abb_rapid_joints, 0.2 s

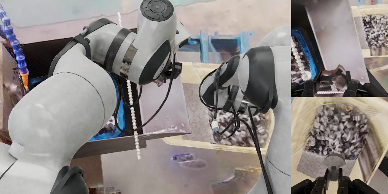R joints -11 42 -1 -137 14 179 53, 433 -366 581, 0 -2 -100, -98 -19 1, 20. L joints -17 10 -18 -124 2 133 -20, 449 -75 869, -3 -2 -100, -29 -96 3, 50. Camera 58 13 1855, 32 -5 -95, -14 -99 0
T_ROB_R: MoveAbsJ [-10.6,41.5,-1.0,-137.3,14.4,178.7,53.1], vmax, fine, tool0;
T_ROB_R: g_MoveTo 19.7;
T_ROB_L: MoveAbsJ [-17.4,10.3,-18.2,-123.9,1.9,132.6,-20.3], vmax, fine, tool0;
T_ROB_L: g_MoveTo 49.9;

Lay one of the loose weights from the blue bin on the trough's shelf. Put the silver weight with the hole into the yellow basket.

T_ROB_R: MoveAbsJ [-15.0,48.6,2.0,-133.1,14.0,181.8,51.4], vmax, fine, tool0;
T_ROB_R: g_MoveTo 0.0;
T_ROB_L: MoveAbsJ [-19.5,14.8,-17.5,-122.2,6.0,135.5,-25.4], vmax, fine, tool0;
T_ROB_L: g_MoveTo 9.4;
